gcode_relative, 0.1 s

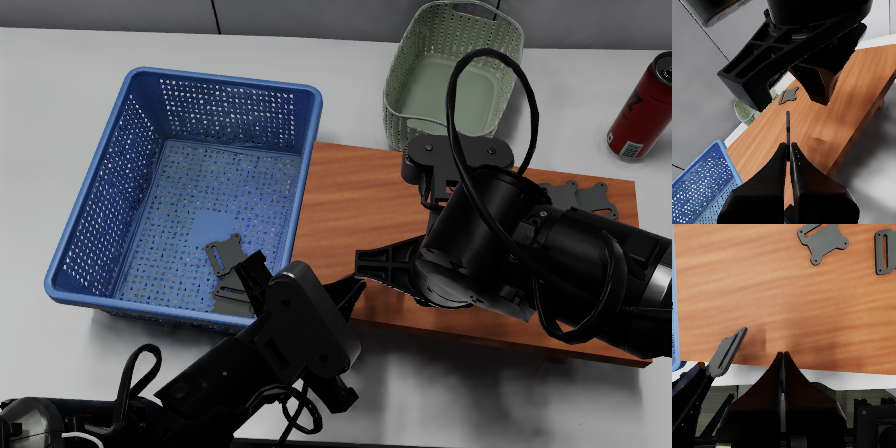R 228 -67 184, 31 -1 -95, -2 -100 1, 0. L 217 9 178, 74 -58 -34, -67 -58 -47, 3. Camera -2 11 691, 48 2 -88, 5 -100 0

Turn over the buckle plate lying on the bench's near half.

T1 G91 G1 X0.0 Y0.0 Z0.0 A0.0 B0.0 C0.0 S0.3
T2 G91 G1 X-2.4 Y1.7 Z-4.7 A8.2 B-6.1 C-4.0 S0.0
